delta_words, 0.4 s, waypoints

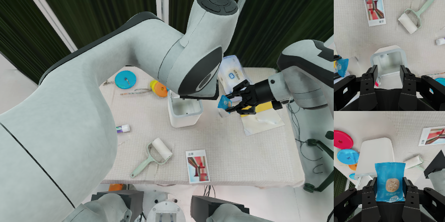R 244 639 298, -72 70 -2, -1 -4 -100, 42. L 83 530 275, 0 100 0, -100 0 6, 41. Camera 874, 0 92 38, 100 0 0

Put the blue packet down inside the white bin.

R left 79 up 9 near 6 tipnear 2 ccw 6 tipleft 28 close 39 L right 0 open 1
